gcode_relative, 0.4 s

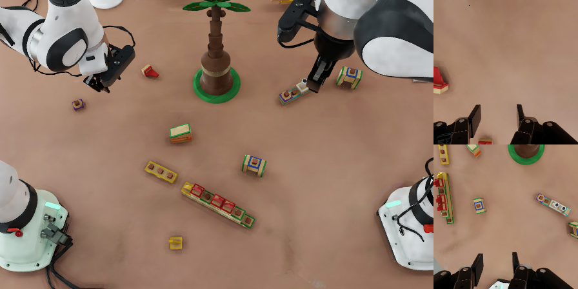R 187 -203 403, 0 0 -100, 86 -51 0, 42. L 369 328 116, 1 0 -100, -84 53 -1, 50. Camera -236 -6 1048, 40 2 -92, 0 -100 -2

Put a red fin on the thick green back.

T1 G91 G1 X0.0 Y0.0 Z0.0 A0.0 B0.0 C0.0 S42.5
T2 G91 G1 X35.1 Y31.2 Z-6.9 A0.0 B0.0 C-0.7 S50.1
